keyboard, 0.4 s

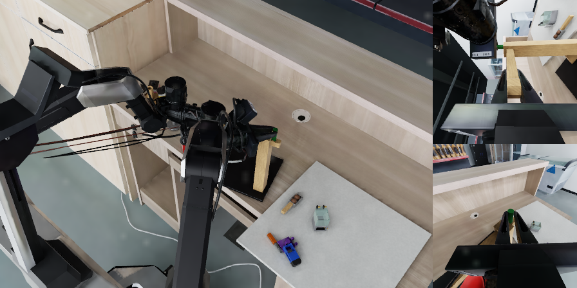R 140 809 748, 94 14 30, 30 2 -95, 11. L 44 852 806, 93 0 -36, 1 100 1, 18. Camera 1073, 0 75 66, 100 0 0

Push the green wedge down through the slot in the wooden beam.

R> f3 x11 L> a1 f2 w1 i1 x18
